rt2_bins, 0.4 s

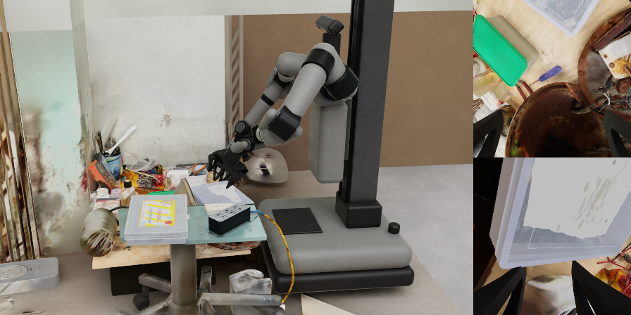R 339 -381 50, 48 25 -84, 62 59 53, 41. L 358 -42 196, 44 -23 -87, -64 59 -49, 89. Camera 489 1797 946, -10 -93 -34, -99 10 0

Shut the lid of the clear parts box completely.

0 133 122 144 129 127 129 136 121 110 90 119 118 153 137
